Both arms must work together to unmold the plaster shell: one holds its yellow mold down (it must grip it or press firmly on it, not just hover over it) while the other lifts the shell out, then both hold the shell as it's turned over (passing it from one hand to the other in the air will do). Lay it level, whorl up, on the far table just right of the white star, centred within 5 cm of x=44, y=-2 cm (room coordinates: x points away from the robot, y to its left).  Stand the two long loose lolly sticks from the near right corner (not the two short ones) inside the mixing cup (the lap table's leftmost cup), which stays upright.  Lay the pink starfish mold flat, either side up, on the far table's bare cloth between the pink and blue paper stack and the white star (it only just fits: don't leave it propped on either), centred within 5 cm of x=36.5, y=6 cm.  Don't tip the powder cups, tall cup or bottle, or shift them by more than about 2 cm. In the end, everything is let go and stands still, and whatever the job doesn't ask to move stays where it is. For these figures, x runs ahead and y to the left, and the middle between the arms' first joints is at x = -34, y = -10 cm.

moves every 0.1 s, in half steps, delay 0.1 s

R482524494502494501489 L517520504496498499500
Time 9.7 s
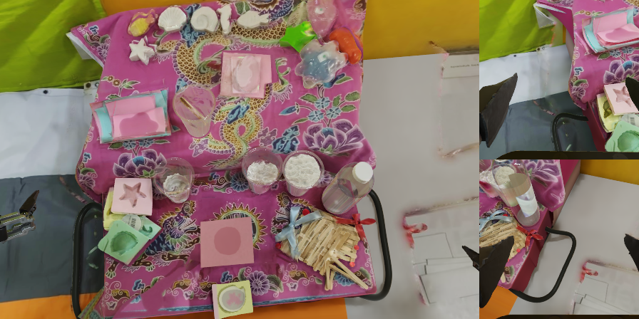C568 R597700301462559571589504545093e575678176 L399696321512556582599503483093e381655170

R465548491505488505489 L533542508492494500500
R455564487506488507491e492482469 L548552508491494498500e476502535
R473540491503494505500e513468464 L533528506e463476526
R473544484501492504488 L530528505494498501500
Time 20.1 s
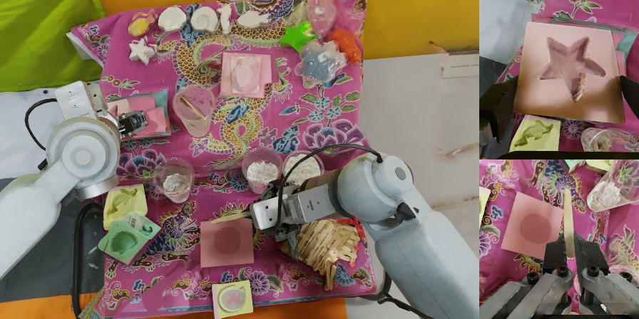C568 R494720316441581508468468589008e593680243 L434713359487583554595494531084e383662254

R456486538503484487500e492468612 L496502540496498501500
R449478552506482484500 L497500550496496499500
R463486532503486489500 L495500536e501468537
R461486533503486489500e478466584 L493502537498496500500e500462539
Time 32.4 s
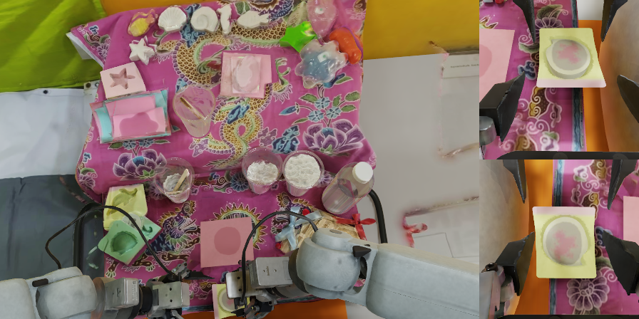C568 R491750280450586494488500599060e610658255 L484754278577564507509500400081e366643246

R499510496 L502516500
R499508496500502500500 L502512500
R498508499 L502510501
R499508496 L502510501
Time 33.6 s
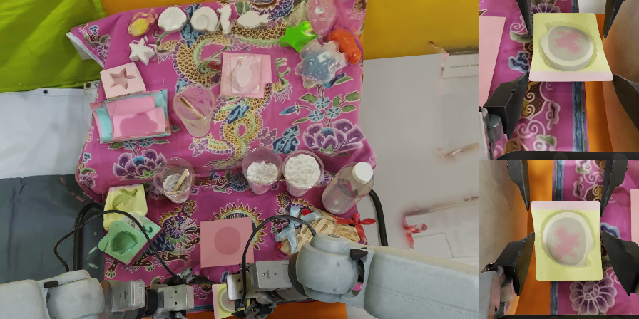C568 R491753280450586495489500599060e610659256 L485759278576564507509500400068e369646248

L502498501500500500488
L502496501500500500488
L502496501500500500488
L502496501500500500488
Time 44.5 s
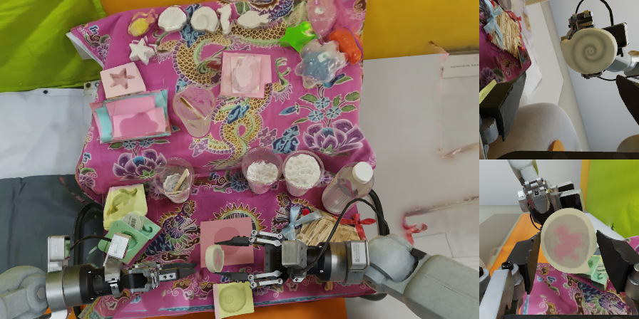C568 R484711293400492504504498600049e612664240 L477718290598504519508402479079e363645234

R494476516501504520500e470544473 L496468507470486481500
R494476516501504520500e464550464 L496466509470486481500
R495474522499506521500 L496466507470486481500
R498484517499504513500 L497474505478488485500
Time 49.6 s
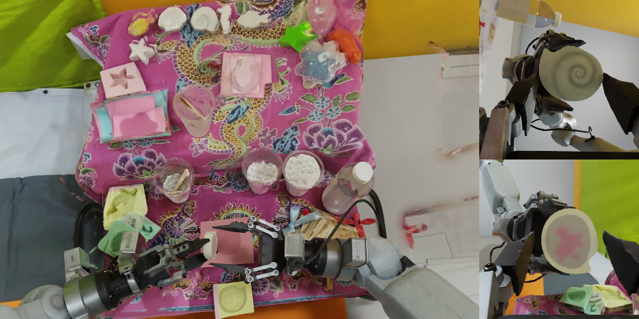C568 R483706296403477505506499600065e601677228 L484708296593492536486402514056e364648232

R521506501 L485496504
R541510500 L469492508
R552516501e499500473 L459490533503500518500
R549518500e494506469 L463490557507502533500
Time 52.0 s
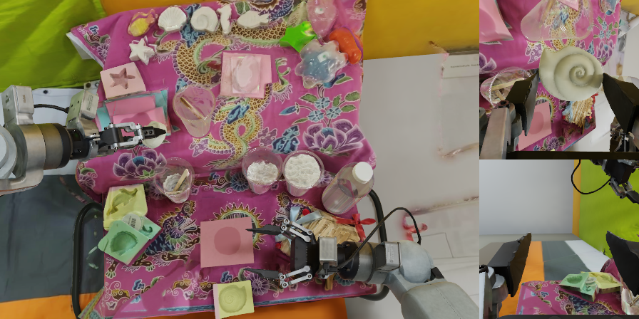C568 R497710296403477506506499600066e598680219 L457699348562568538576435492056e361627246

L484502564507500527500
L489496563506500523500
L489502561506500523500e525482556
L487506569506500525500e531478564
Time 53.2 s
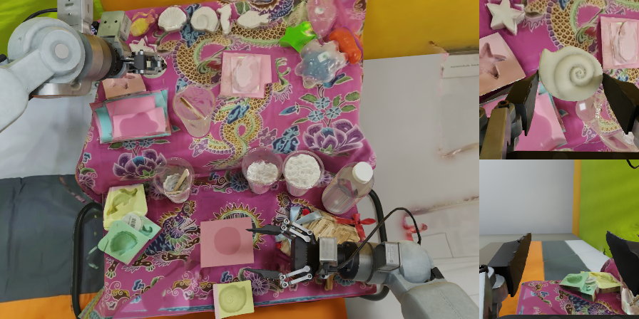C568 R497710296403477506506499600066e597680218 L455704386525585546597480484056e384619280

L505536559504498517500e561488552
Re494504493 L502550555504498515500e561490546
Re492504494 L507556550502500514500
L500532531502500508500
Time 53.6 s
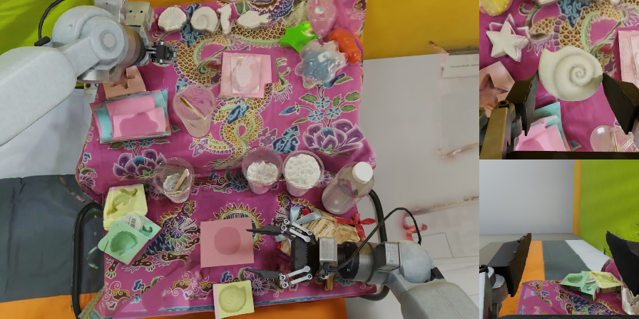C568 R497710295403477506506499600066e597680218 L458712397517586548598490483056e396620288

L499536527502498508500
L505550536503498512500e559508530
L517560535501500510500e573510535
L506544525500500508500
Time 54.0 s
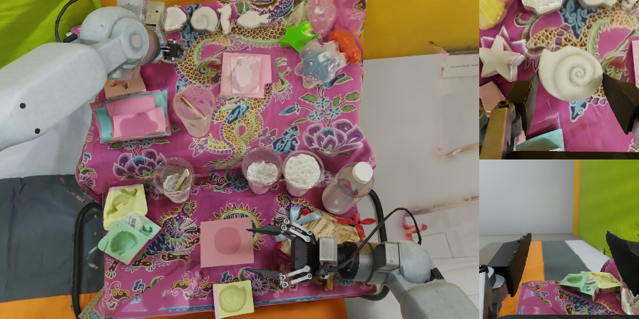C568 R497710296403477506506499600066e597681218 L462721402513586549598496482056e406622293

L492532525502496508500
L496534517501498506500
L505534511
L497526511501500504500
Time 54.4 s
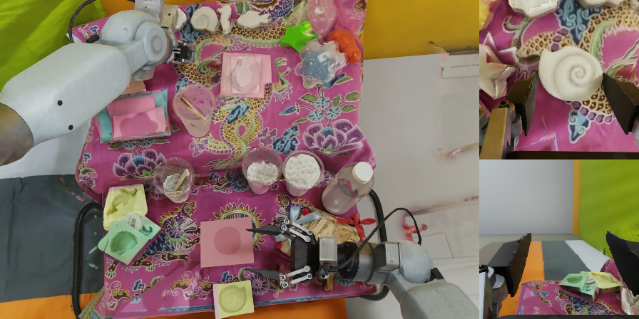C568 R497710296403477506506499600066e597681218 L462727406510586550599499483056e413624296

L492520508e522502507
L497518503e518498506
L496514501
L497510503
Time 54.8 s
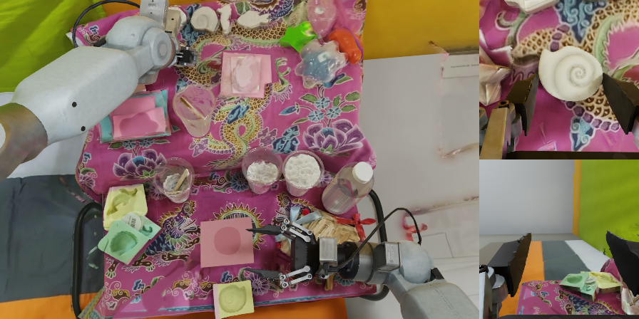C568 R497710296403477506506499600066e597681218 L462730407509586551599500483056e416625297

L498512500
L497516497
L497514497
L496510499
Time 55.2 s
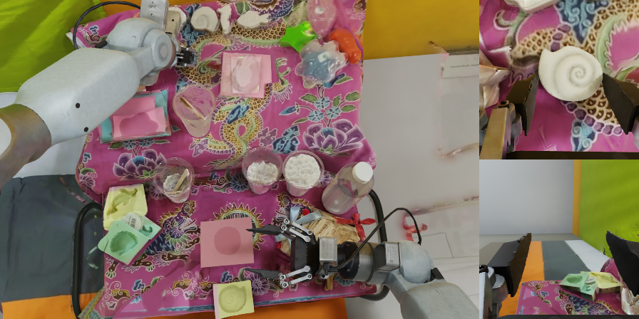C568 R497710296403477506506499600066e597681218 L462732407509586551599500483056e417626297

L498506499
L498504499
L498504499
L498504499
L498504499
L498504499
L498504499
hold
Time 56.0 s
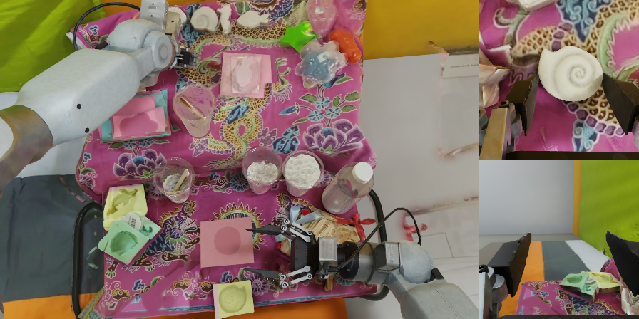C568 R497710296403477506506499600066e597681218 L462732407509586551599500483056e417627297

hold
hold
L500500500498500500514
L500500500500500500514
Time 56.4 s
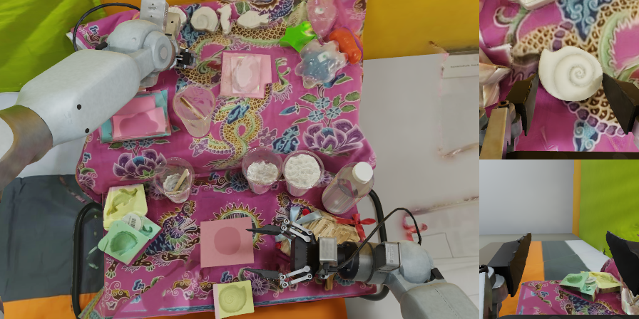C568 R497710296403477506506499600066e597681218 L462732407508586550599500483057e417627297

L500498500500498500511
hold
L500478494
L502458491
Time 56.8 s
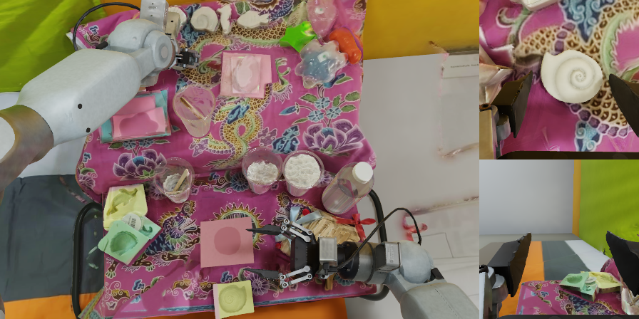C568 R497710296403477506506499600066e597681218 L461730406507586550599501484068e416624297

L502432493
L504424493
L506416490
L505412488
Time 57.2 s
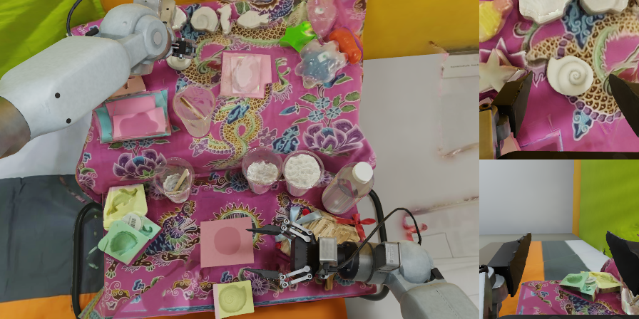C568 R497710296403477506506499600066e597681218 L460716405507586550599501484068e411618296

L506444492
L507480496e498478500
L505504495e502490501
hold
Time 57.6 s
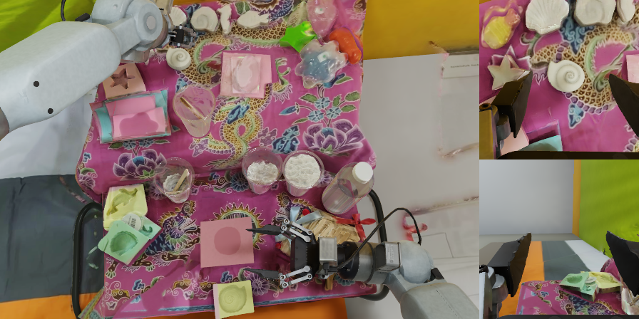C568 R497710296403477506506499600066e597681218 L461711404508586550599501484068e408613295

L504494501
L502494500
L502496500
hold
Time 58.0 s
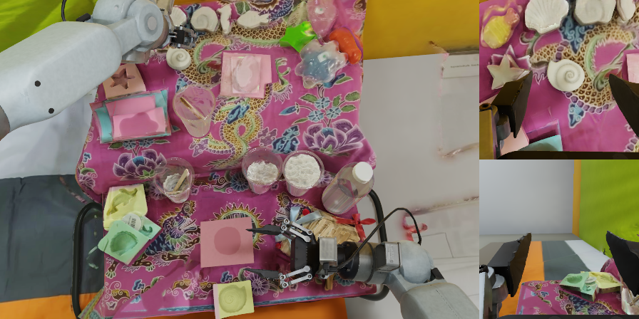C568 R497710296403477506506499600066e597681218 L461711404508586550599501484068e409613296

hold
hold
hold
hold
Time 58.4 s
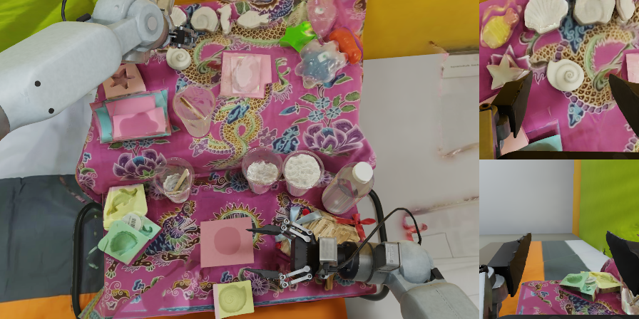C568 R497710296403477506506499600066e597681218 L461711404508586550599500484068e409613296

hold
hold
hold
hold
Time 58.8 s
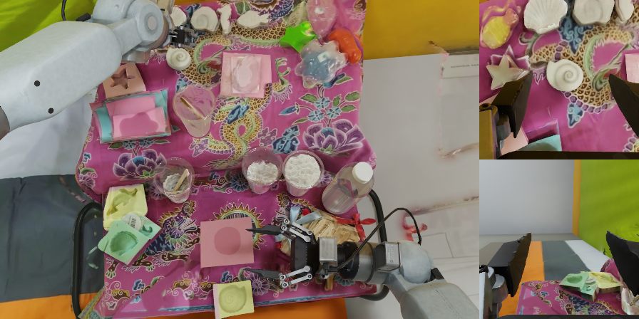C568 R497710296403477506506499600066e597681218 L461711404508586550599500484068e409613296

done
